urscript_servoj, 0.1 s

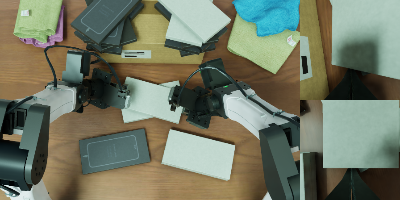R joints 17 105 55 -25 -21 -54, 317 -91 26, 12 41 -90, 96 -28 0, 0. L joints -10 112 55 -3 30 97, 395 108 28, 36 -56 -75, -80 23 -55, 0. Camera 32 11 904, 35 0 -94, 0 -100 0
servoj([0.3029, 1.8328, 0.9583, -0.4394, -0.3749, -0.9399]) # right
rq_move(255) # right
servoj([-0.1688, 1.9489, 0.9534, -0.0483, 0.5197, 1.6940]) # left
rq_move(255) # left

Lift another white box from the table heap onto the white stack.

servoj([0.3282, 1.8462, 0.9749, -0.4062, -0.4202, -0.9269]) # right
servoj([-0.1999, 1.9397, 0.9325, -0.0431, 0.5697, 1.6860]) # left
